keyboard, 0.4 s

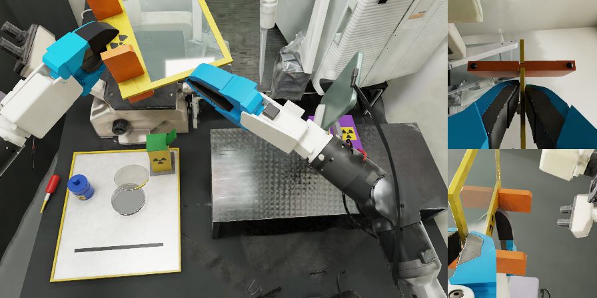R -23 348 336, -81 -10 58, 5 97 23, 5. L -163 341 416, 55 -23 81, -8 -97 -22, 5. Camera 856, 5 86 51, 100 -6 0

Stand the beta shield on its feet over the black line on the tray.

R> z35 L> x5
